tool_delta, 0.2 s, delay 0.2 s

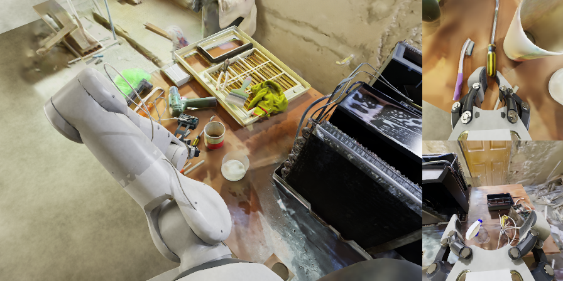R 601 464 -227, 78 27 57, 59 1 -81, 126. L -71 847 542, 23 76 60, 94 -1 -35, 18. Camera 865, 0 83 56, 100 0 0

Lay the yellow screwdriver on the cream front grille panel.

L495497496500500500514
